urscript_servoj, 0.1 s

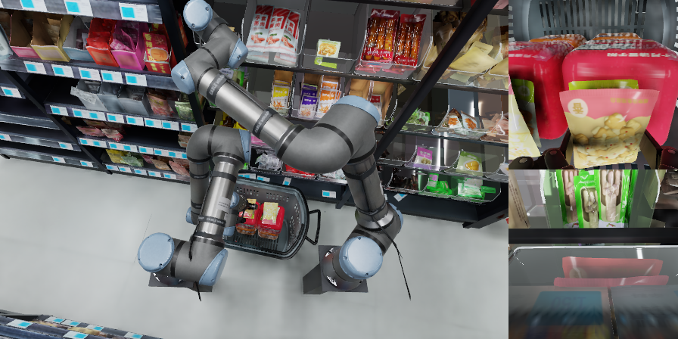R joints -39 -124 -51 -71 56 -129, 728 144 1084, 65 -8 -75, 13 99 0, 73. L joints -101 -173 -127 47 81 -182, 358 64 346, 25 -21 -94, 20 97 -16, 72. Camera -171 -4 1775, 47 2 -88, 3 -100 -1
servoj([-0.6770, -2.1677, -0.8858, -1.2373, 0.9739, -2.2523]) # right
rq_move(43) # right
servoj([-1.7551, -3.0125, -2.2201, 0.8153, 1.4088, -3.1698]) # left
rq_move(47) # left

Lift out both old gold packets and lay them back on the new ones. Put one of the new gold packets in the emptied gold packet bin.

servoj([-0.6864, -2.2079, -0.6936, -1.4147, 1.0043, -2.2403]) # right
rq_move(46) # right
servoj([-1.7551, -2.8650, -2.3299, 0.7777, 1.4088, -3.1698]) # left
rq_move(48) # left
